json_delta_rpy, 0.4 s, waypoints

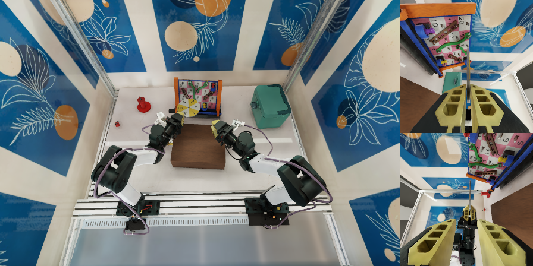R 327 -59 220, 74 67 1, 1 0 -100, 34. L 396 90 209, 85 -53 0, 2 3 100, 4. Camera -146 7 973, 50 0 -87, -2 -100 -1

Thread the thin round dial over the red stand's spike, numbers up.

{"right": {"position": {"x": -6.4, "y": -6.2, "z": -9.3}, "rotation": {"roll": -1.2, "pitch": 1.6, "yaw": -1.1}, "grip": 0.37}, "left": {"position": {"x": 28.4, "y": 58.1, "z": 5.3}, "rotation": {"roll": 1.2, "pitch": -0.1, "yaw": 10.2}, "grip": 0.00}}
